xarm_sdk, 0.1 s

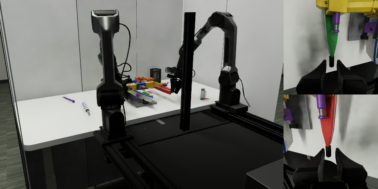R 238 -164 71, -2 33 -94, 0 -94 -33, 21. L 238 144 76, 0 -35 -94, 1 -94 35, 20. Camera -816 626 453, 84 -46 -29, -49 -87 -1
right.set_servo_cartesian([238.1, -164.2, 71.1, -160.5, 1.0, 0.5])
right.set_gripper_position(178)
left.set_servo_cartesian([237.6, 144.3, 76.3, 159.7, 0.1, 0.4])
left.set_gripper_position(171)

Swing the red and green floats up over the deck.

right.set_servo_cartesian([239.7, -161.5, 71.2, -160.1, 0.7, 0.2])
right.set_gripper_position(0)
left.set_servo_cartesian([238.3, 142.7, 71.1, 160.1, 0.5, 0.4])
left.set_gripper_position(0)
